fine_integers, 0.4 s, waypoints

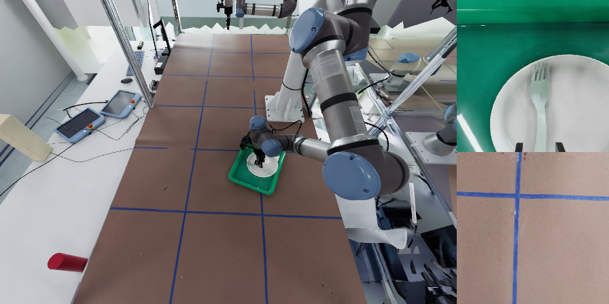R 444 -842 213, 1 -7 -100, 2 -100 7, 87. L 198 522 72, -19 8 -98, -39 -92 0, 35. Camera 364 1105 1007, 2 -57 -82, -100 -4 0
44371,-84227,21278,30689,262,73,8715,19837,52213,7159,-30273,6111,3200,3548

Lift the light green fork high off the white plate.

44371,-84227,21278,30689,262,74,8715,20847,51567,2491,-30194,6083,3207,3190
